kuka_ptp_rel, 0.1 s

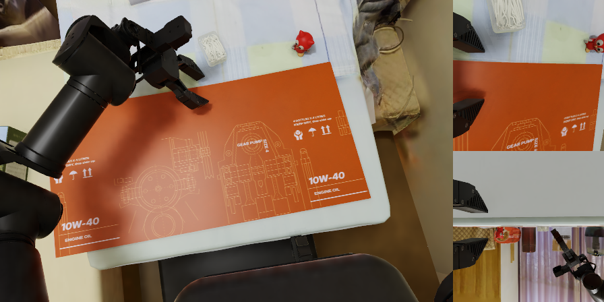R joints 54 -17 42 -93 70 40 -66, 87 -140 1, 100 0 -1, 1 0 100, 39. L joints -56 28 -61 -74 8 36 -71, 490 33 27, -12 -53 -84, -99 -1 14, 70. Camera 170 20 774, 20 -3 -98, -16 -99 0

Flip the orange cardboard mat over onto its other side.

R: PTP_REL {A1 -0.01, A2 0.01, A3 0.01, A4 0.05, A5 -0.01, A6 -0.01, A7 0.00}
R: GRIP(38.8)
